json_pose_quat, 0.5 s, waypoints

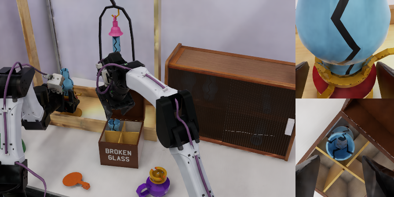R 351 114 168, 36 45 -82, 77 -64 -1, 56. L 485 387 90, 100 -4 -8, -4 -100 -1, 85. Camera -545 -301 884, 79 26 -55, 31 -95 0
{"right": {"position": [0.351, 0.114, 0.168], "rotation": [0.134, -0.865, -0.401, -0.272], "gripper": 0.056}, "left": {"position": [0.485, 0.387, 0.090], "rotation": [0.012, 0.734, -0.019, 0.679], "gripper": 0.085}}

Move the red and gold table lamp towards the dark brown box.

{"left": {"position": [0.484, 0.385, 0.103], "rotation": [0.014, 0.742, -0.014, 0.670], "gripper": 0.045}}
